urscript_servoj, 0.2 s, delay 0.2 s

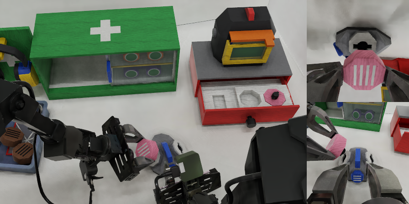R joints 81 33 53 69 -61 -5, 216 -14 69, 85 24 -47, 27 -96 0, 30. L joints -24 15 57 -117 36 -20, 246 51 85, 20 -68 -71, 96 27 1, 56. Camera -104 59 826, 55 -4 -83, -7 -100 0
servoj([1.4214, 0.5751, 0.9318, 1.2048, -1.0665, -0.0890]) # right
rq_move(146) # right
servoj([-0.4273, 0.2582, 1.0006, -2.0403, 0.6247, -0.3554]) # left
rq_move(51) # left

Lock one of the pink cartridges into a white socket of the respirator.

servoj([1.3487, 0.6161, 0.8948, 1.1343, -1.0648, -0.0687]) # right
rq_move(143) # right
rq_move(201) # left
